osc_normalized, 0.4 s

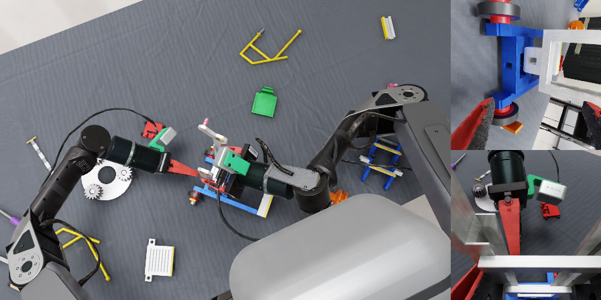R 355 26 182, 64 57 -51, 66 -75 0, 72. L 386 92 91, -55 -67 -50, -36 -35 86, 69. Camera 217 68 923, 21 -10 -97, -44 -90 0

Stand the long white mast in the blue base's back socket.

[0.002, -0.001, 0.002, 0.002, -0.004, 0.001, 0.30, 0.000, 0.000, 0.000, 0.000, 0.000, 0.000, -0.54]
